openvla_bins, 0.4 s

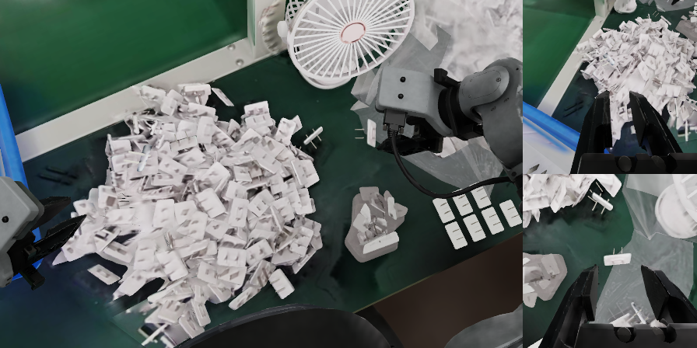R 159 -58 729, -52 14 84, 17 -95 26, 46. L -207 41 624, 56 -39 74, 71 68 -18, 21. Camera 737, 0 -25 -97

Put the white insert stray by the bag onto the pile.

126 129 134 129 128 124 147 128 128 128 128 128 128 64
